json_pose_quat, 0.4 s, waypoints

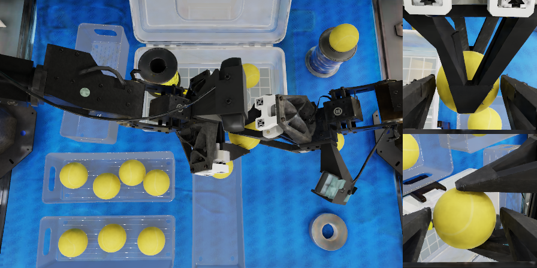R -32 -66 181, -6 76 -64, 6 64 76, 60. L -31 -60 183, -4 -76 -65, -100 -2 9, 53. Camera -137 10 678, 20 0 -98, 1 -100 0
{"right": {"position": [-0.032, -0.066, 0.181], "rotation": [0.039, -0.017, -0.906, -0.421], "gripper": 0.060}, "left": {"position": [-0.031, -0.060, 0.183], "rotation": [0.321, 0.660, -0.623, 0.271], "gripper": 0.053}}

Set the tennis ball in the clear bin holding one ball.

{"right": {"position": [-0.049, -0.143, 0.178], "rotation": [0.039, 0.029, -0.933, -0.356], "gripper": 0.062}, "left": {"position": [-0.077, -0.027, 0.156], "rotation": [0.311, 0.659, -0.670, 0.141], "gripper": 0.047}}
